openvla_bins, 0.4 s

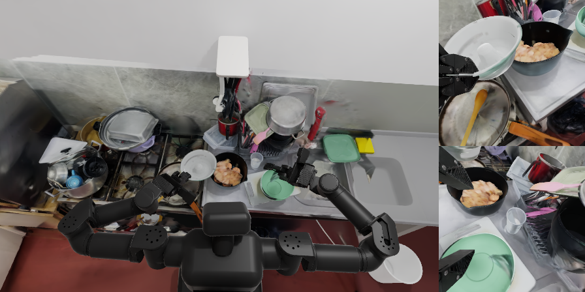R 264 131 1249, -40 2 92, 80 49 34, 100. L -158 156 1252, 28 -3 96, -54 82 18, 4. Camera 1321, 1 -54 -84

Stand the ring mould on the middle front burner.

128 128 128 128 128 128 236 92 133 135 125 118 117 0
